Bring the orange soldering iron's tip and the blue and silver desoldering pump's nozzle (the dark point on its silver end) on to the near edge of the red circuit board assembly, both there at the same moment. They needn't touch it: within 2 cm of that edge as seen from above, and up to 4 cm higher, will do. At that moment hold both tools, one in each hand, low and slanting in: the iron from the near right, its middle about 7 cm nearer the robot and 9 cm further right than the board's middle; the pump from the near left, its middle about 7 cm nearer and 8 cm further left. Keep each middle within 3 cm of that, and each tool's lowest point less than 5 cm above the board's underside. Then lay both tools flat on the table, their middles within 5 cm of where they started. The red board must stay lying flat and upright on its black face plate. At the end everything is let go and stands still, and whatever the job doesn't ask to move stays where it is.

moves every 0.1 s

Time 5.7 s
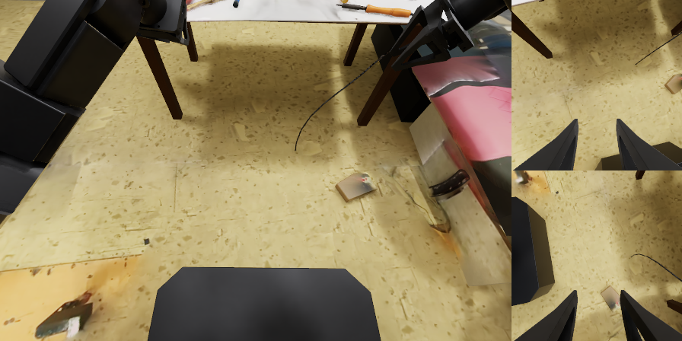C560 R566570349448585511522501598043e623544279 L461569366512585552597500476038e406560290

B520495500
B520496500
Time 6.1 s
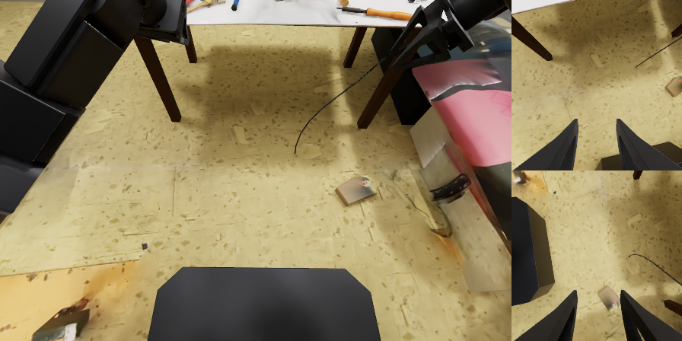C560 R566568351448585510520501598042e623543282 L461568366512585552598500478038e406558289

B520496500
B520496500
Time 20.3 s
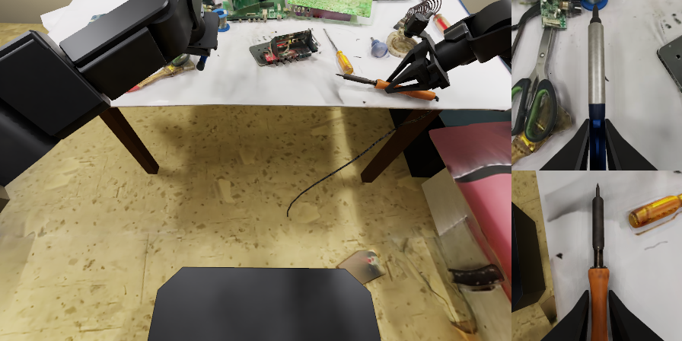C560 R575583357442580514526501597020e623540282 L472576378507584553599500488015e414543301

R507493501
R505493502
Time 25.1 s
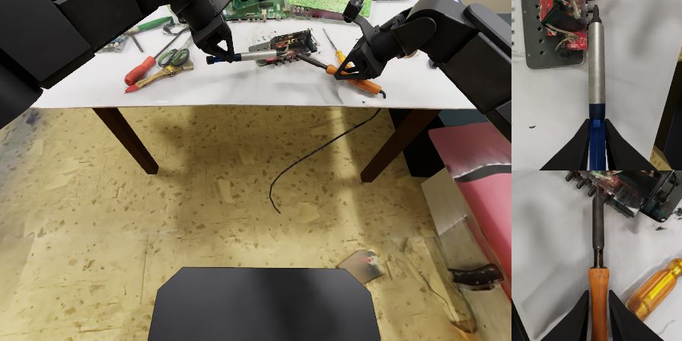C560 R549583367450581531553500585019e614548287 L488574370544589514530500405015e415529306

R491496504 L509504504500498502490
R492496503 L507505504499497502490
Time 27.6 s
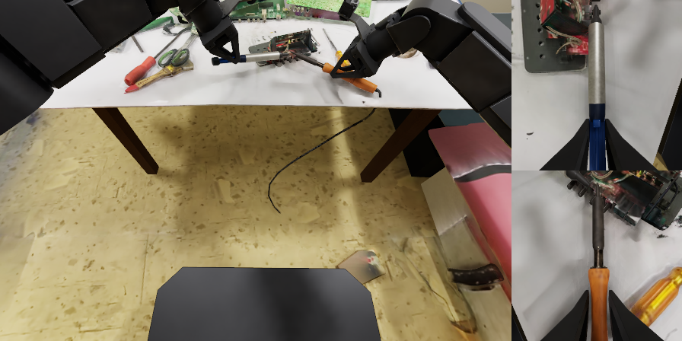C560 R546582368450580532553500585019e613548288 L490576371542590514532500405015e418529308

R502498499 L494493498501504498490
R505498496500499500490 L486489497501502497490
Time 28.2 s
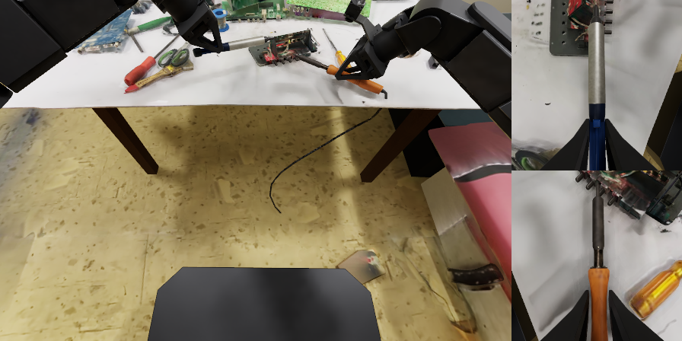C560 R549582366448580529549500587019e615547287 L480568370545586523543502410015e407528302

R520500491500498500490 L487493488501486497490
R519501490500497500490 L493498487500487498490
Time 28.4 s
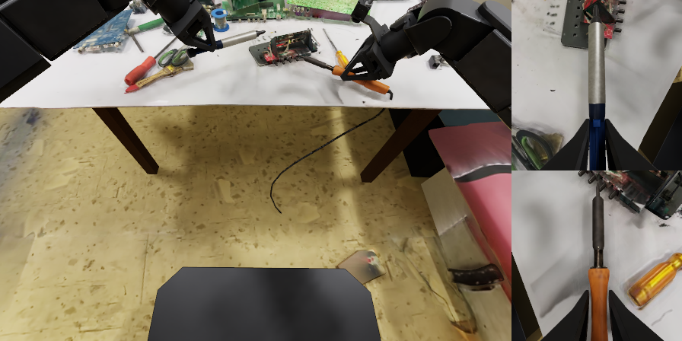C560 R551581364448580528547500588019e616546286 L478567369544586527551501414015e404529299

R519501490500497500490 L493496490501485498490
R520502492500498500490 L491496492501484499490
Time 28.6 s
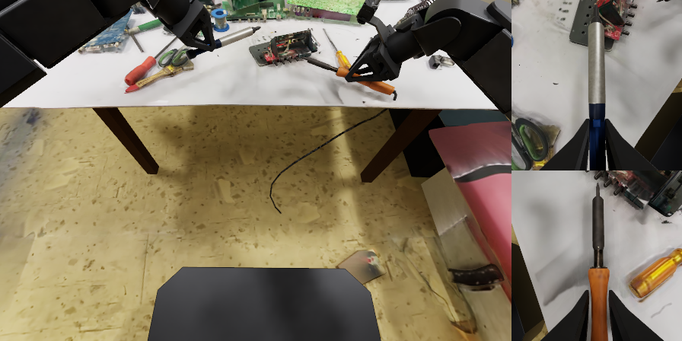C560 R553581363446580527544499590019e618546285 L478566368541585532561501421015e402530298

R522503492499498499490 L491498492501485499490
R523503493499498500490 L495499495501485499490
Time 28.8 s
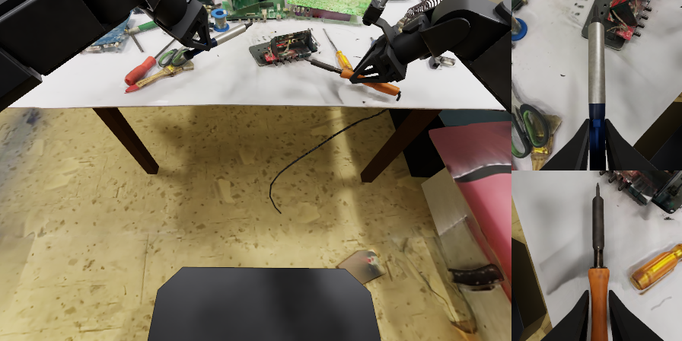C560 R556581361445580525540499592019e620545283 L475566367536585539572501431015e400532296

R524504495499498499490 L496500496500485499490
R525504496499499499490 L497501499500485499490
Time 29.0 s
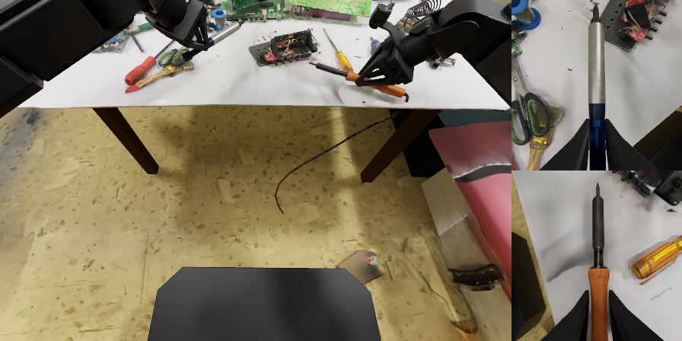C560 R558581360445580524538499592019e621544283 L474566368532585542578501438015e400532296

R523503497499499499490 L499501501501485499490
R523501497499498499490 L501503503500485499490
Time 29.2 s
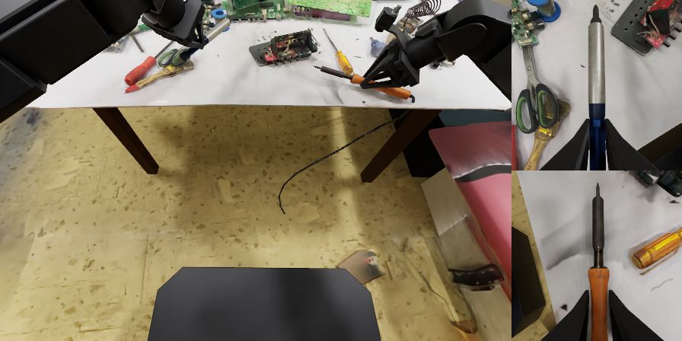C560 R562582359444580521535499594019e622543282 L472566369524585547588501452015e401533296

R523500498499498499490 L505504503500486499490
R524500499499499498490 L503506506500485499490
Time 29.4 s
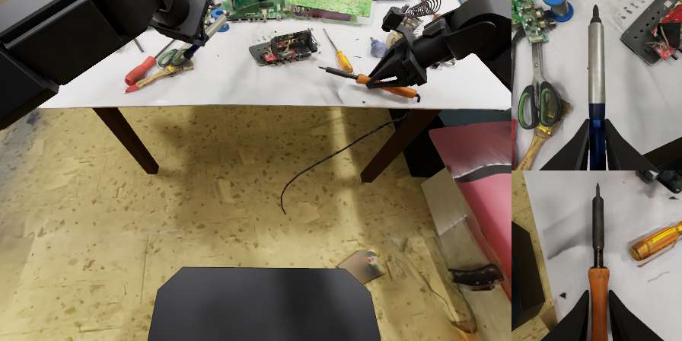C560 R565582358444580520533499595019e622542282 L472565371519584550593501462015e404535298

R524502498499499498490 L501508507499484499490
R523503498499498497490 L499516513499483500490e518502512
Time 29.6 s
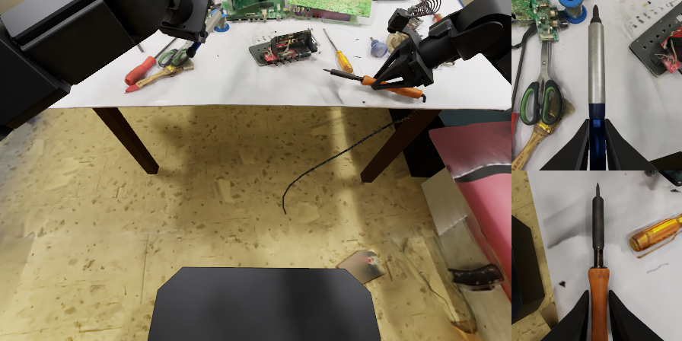C560 R568582358444581518530499595019e623541282 L472566373514584553597500474015e407535300

R524503499499498497490 L498525518499482500490e522504513
R523502500499499497490 L496530516498488501490
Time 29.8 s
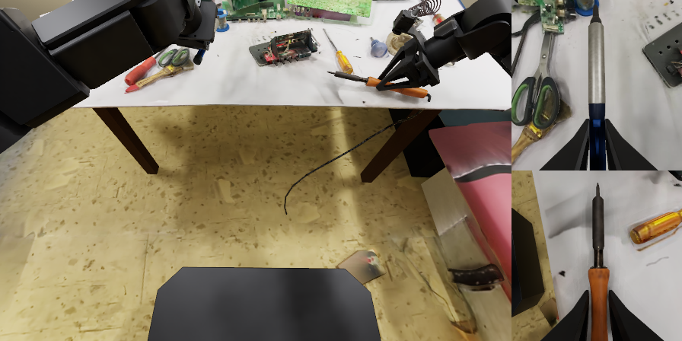C560 R570582357445582516527499596019e623540282 L472571376509584553599500484015e411536302

R522503500499500497490 L497525512499495501490
R518502500 L494520506
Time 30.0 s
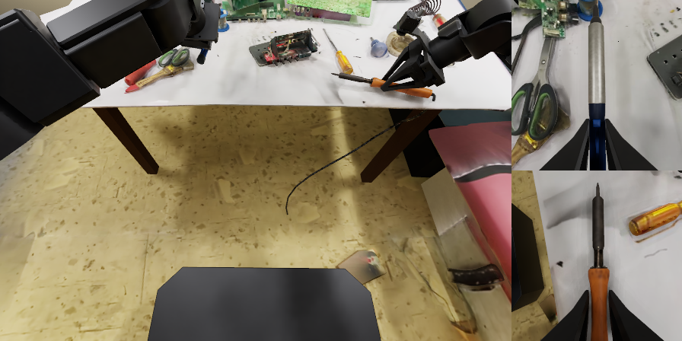C560 R573583357445582515526499596019e623539282 L472573378507584554599500487015e413537303

R515501500499501498490 L494523501
R514501499 L497521500
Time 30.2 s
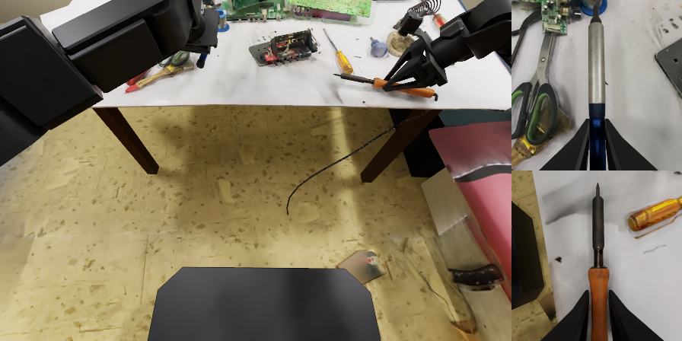C560 R573583357446583515526500597019e623539282 L472575379507584554599500487015e413538303

R512501499499500498490 L498516499
R511503499 L499515499
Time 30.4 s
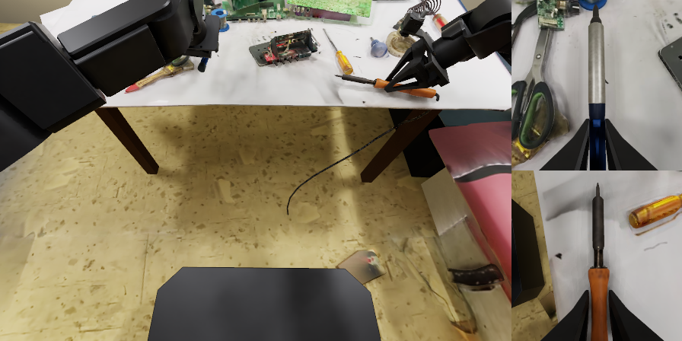C560 R575583357446583514525500597019e623539283 L472578379507584554599500487015e413540302

R509504500 L498514499
R507504500500501498490 L498514498
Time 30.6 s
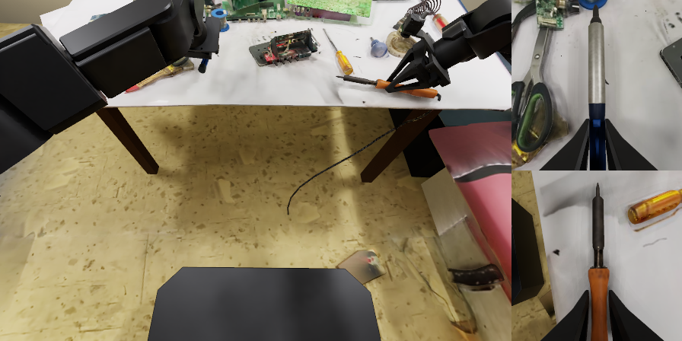C560 R575584357447584514525500597019e623538283 L472579379507584554599500487015e413540302

R505504499 L498514498
R504505499499501498490 L498513499
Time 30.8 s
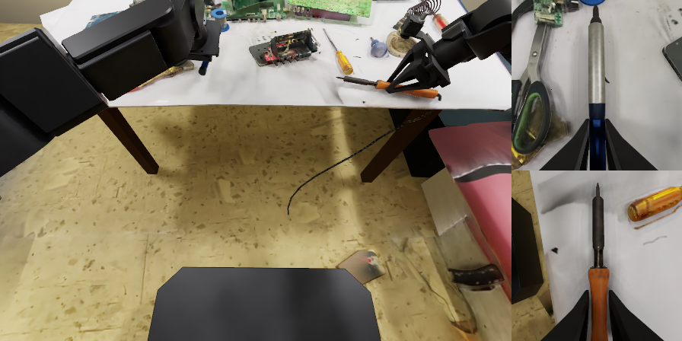C560 R576584357448584514525499597019e623538283 L472581379507584554599500487015e414541302

R503505499 L498513499
R503505498 L498513498
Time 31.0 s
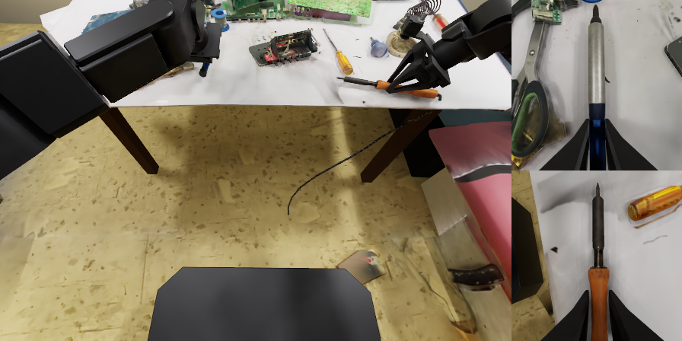C560 R576584357448584514525499597019e623538283 L472582379507584554599500487015e414541302

R503505498 L498512498
R503505498 L498510498
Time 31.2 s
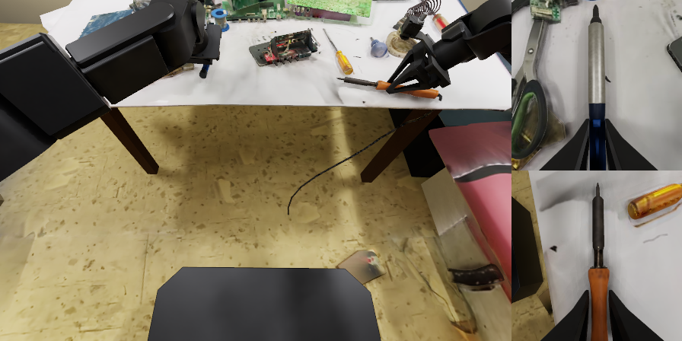C560 R576584357449585514525499597019e623538283 L472583379507584554599500488015e414542302

R502505498 L498508498
R502505498 L498507499
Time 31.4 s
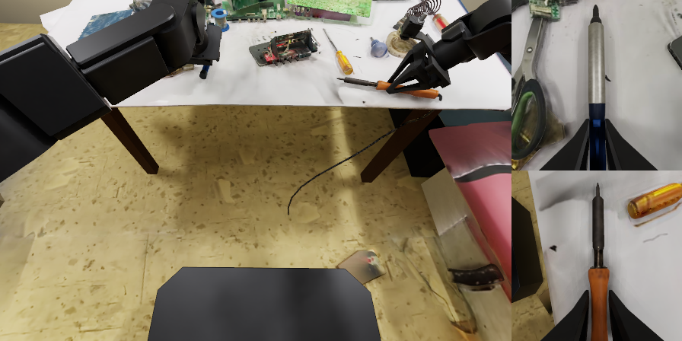C560 R576585357449585514525499597019e623538283 L472583379507584554599500487015e414542302

R502505498 L498507499
R501503498 L498505499
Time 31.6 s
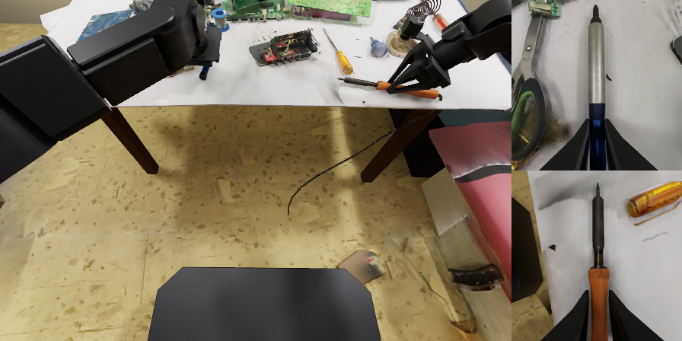C560 R577585357449585514526499597019e623538283 L472584379506584553599500488015e414542302

R501503498 L499504499
R501503498 L499503499
R501503498 L499503499
R501503498 L500503499
R501504498 L499503499
R501504498 L499503499
R501503498 L499503500
R501503498 L499503499
R501503498 L499503499
R501503498 L499503499
R501503498499500499520 L499504499500500500521
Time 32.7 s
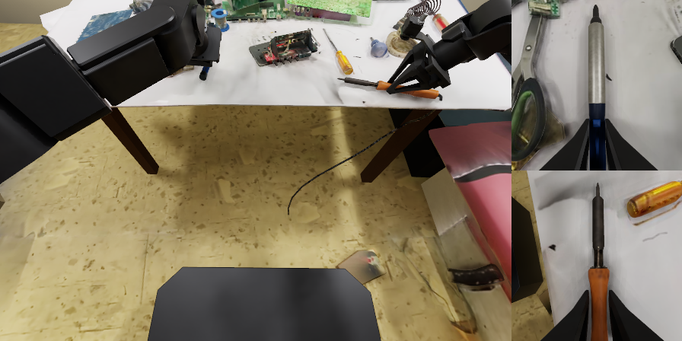C560 R577585357449585514526499597020e623538283 L472584379506584553599500488016e414542302

R501503498499500499520 L499503499500500500521
R500503498500500500518 L499503499500500500518
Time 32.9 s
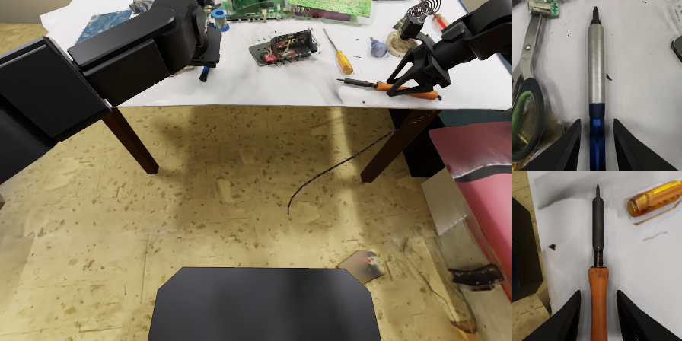C560 R577585357449585514526499597037e623538283 L472584379506584554599500488033e414543302

R500503498 L499502499
R500503497 L499502499
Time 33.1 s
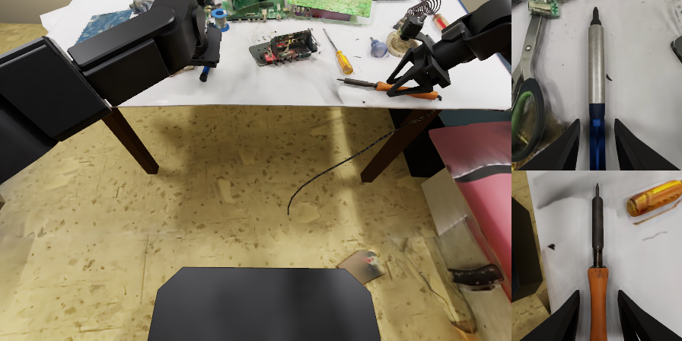C560 R577585358449585514526499597038e623538283 L472584379506584554599500488034e414543302

R501502498 L499502499
R500502497 L499503499
R501491498 L499491499
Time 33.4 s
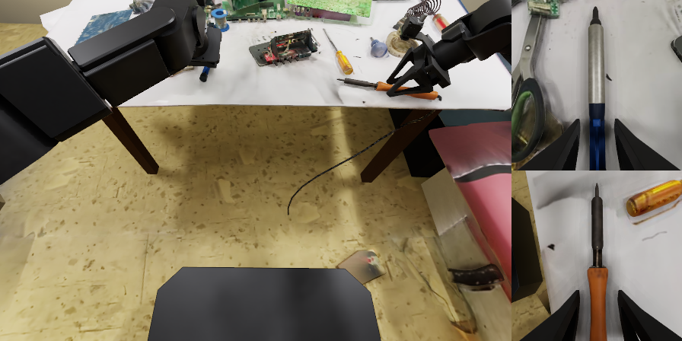C560 R577585358449585515526499597038e623538283 L472584379506584554599500487034e414543302

R500479497 L499479499
R504464497 L499460499
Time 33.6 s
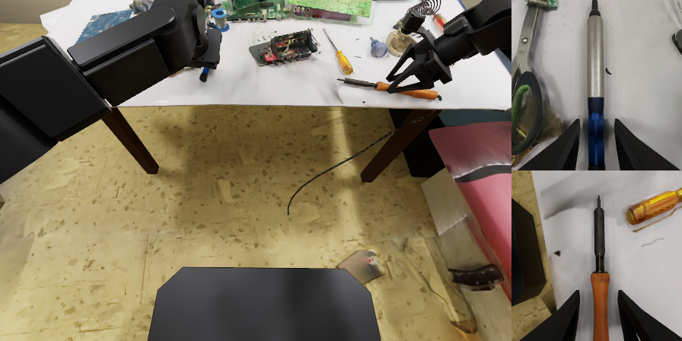C560 R575580357447584513526501597038e624536283 L472583377506586550599500488034e414541302

R510452497 L500443499
R518453496501500497505 L498441494504501500508
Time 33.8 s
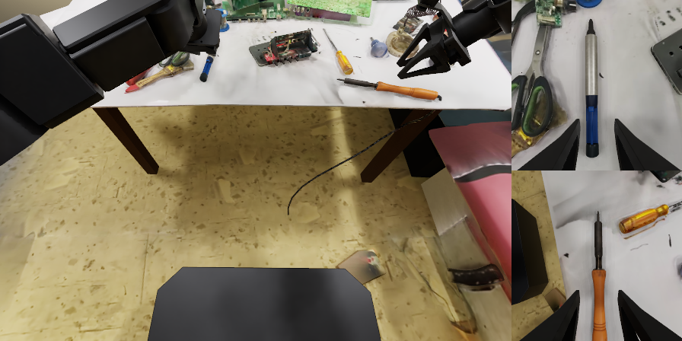C560 R577570357447584514526501597039e625531283 L473572376507586551599500487035e413537303

R521460494501499497504 L494449488503500500508
R516480495 L496472490502501500505
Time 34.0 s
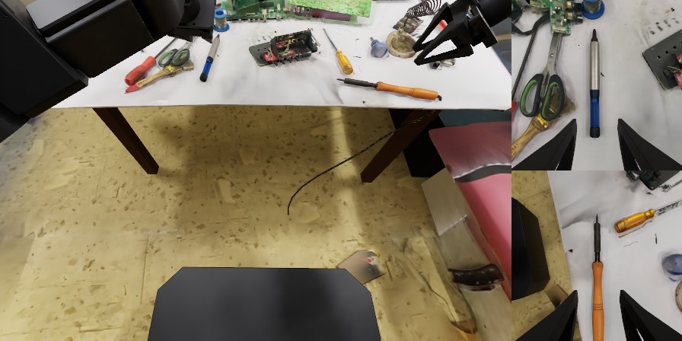C560 R580563357448584514526500597042e627526282 L472565374507585552599500488041e411533303

R509494497e505488496 L499486497
R504504496e503493497 L498495499
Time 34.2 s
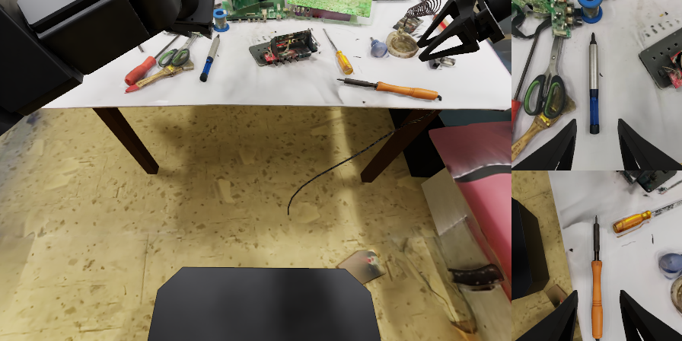C560 R580563357448584514526500597042e628524282 L472563374507585552599500487041e410532303

R505502497 L498496500
R506499498 L498496500
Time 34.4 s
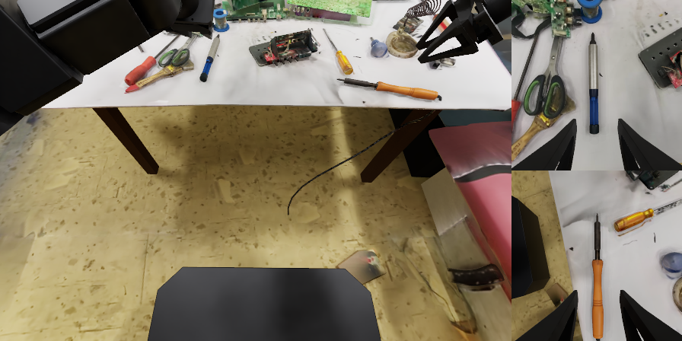C560 R580563357449585514526500597042e628524282 L472563374507585552599500487041e410532303

R505499497 L497497500
R505500497 L497497500
R505500497 L497496500
R505500497 L497497500
R504500497 L497496500
R505500497 L497497500
R505500497 L497497500
R505500497 L497497500
R504500497 L497497500
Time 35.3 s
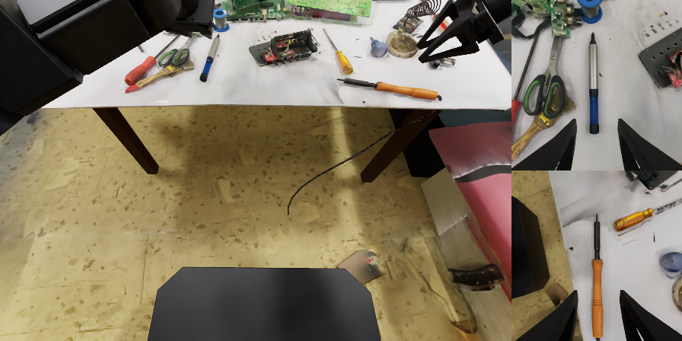C560 R581563356449585514526500597042e628524282 L472563373507585552599500487041e410532303

R504500498 L497496500
R503500498 L497497500
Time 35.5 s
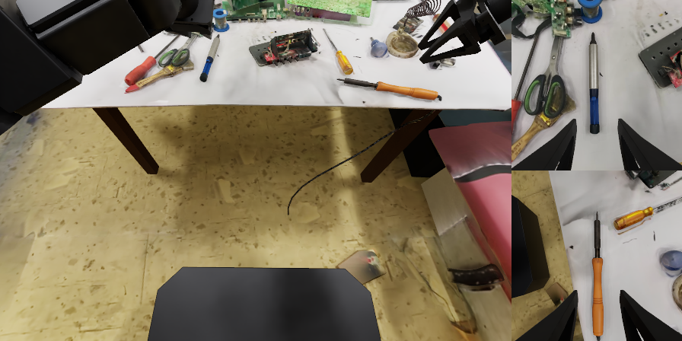C560 R581563356449585514526500597042e628524281 L472563373507585552599500487041e410532303

R502500499 L498497501
R502500499 L499497501
R502500499 L499497500
R502500499 L499497500
R502500499 L499497501
R502499499 L498497501
